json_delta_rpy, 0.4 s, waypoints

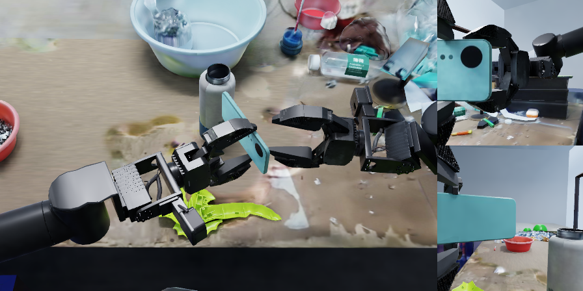R 502 -102 238, 15 99 -4, 2 -5 -100, 82. L 491 -88 234, 44 -90 4, 1 -4 -100, 78. Camera 1 7 863, 60 -3 -80, -1 -100 3

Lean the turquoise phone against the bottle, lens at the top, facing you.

{"right": {"position": {"x": -8.5, "y": -51.9, "z": 10.0}, "rotation": {"roll": -0.1, "pitch": 0.0, "yaw": -0.4}}, "left": {"position": {"x": 0.3, "y": -0.2, "z": 0.0}, "rotation": {"roll": -0.3, "pitch": 0.0, "yaw": 0.1}, "grip": 0.78}}
